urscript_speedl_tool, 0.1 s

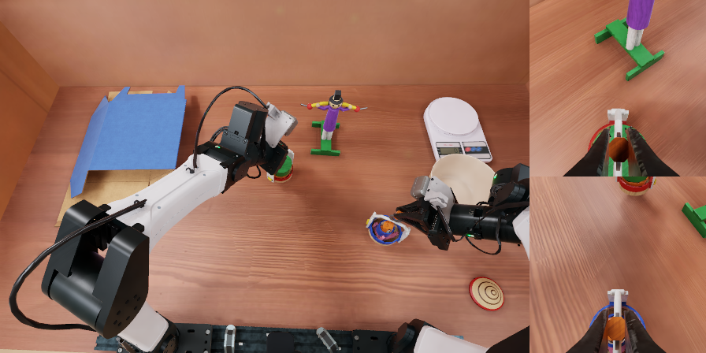R 259 584 197, -66 67 35, 49 3 87, 12. L 15 598 375, 50 68 53, 73 -1 -69, 12. Camera 752, -4 90 44, 100 4 0

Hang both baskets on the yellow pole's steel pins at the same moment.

speedl(in_tool([0.010, 0.109, 0.021, -0.48, -0.03, 0.41]), a=5) # right
rq_move(255) # right
speedl(in_tool([0.073, -0.047, 0.078, 0.50, -0.01, -0.48]), a=5) # left
rq_move(255) # left
